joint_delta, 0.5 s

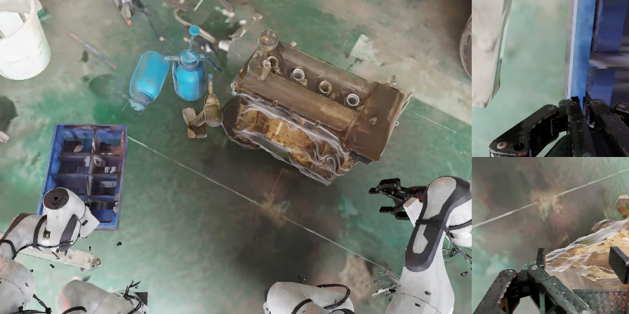R joints -12 -29 -35 -123 16 85 0, 295 -518 429, 20 54 -82, 64 56 52, 71. L joints -27 -35 59 -166 45 136 76, 296 426 113, -1 0 -100, 100 4 -1, 8. Camera 6 9 1534, 36 -8 -93, -3 -100 8

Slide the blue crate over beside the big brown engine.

R516755356710676310558501 L431491380444439526215493
